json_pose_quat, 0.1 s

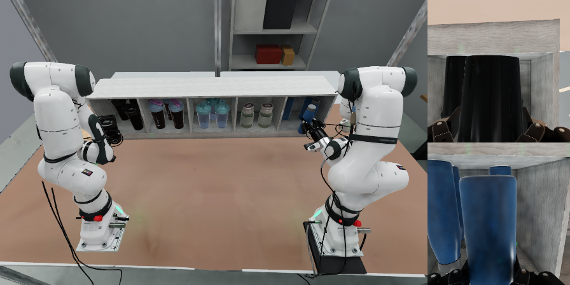R 557 -536 194, 94 29 19, -30 96 -1, 52. L 473 636 150, 99 -3 -12, 3 100 2, 77. Camera -441 -3 967, 71 2 -70, 2 -100 -1
{"right": {"position": [0.557, -0.536, 0.194], "rotation": [0.762, -0.099, 0.630, 0.112], "gripper": 0.052}, "left": {"position": [0.473, 0.636, 0.150], "rotation": [0.663, 0.017, 0.748, -0.002], "gripper": 0.077}}

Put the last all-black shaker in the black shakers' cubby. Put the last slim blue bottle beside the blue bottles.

{"right": {"position": [0.548, -0.524, 0.189], "rotation": [0.758, -0.093, 0.635, 0.114], "gripper": 0.011}, "left": {"position": [0.491, 0.656, 0.155], "rotation": [0.660, -0.015, 0.751, 0.014], "gripper": 0.037}}
